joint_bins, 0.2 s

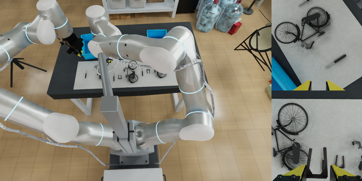R joints 67 -70 -25 87 1 26 51, 501 146 149, -1 4 -100, 0 -100 -4, 26. L joints -6 -16 8 100 41 20 109, 545 344 186, -3 -15 -99, -83 55 -5, 14. Camera -174 -47 1000, 45 1 -89, -3 -100 -2

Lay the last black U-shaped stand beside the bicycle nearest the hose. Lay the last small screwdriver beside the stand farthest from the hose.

127 105 135 95 129 115 139 0 135 136 134 117 121 123 129 43
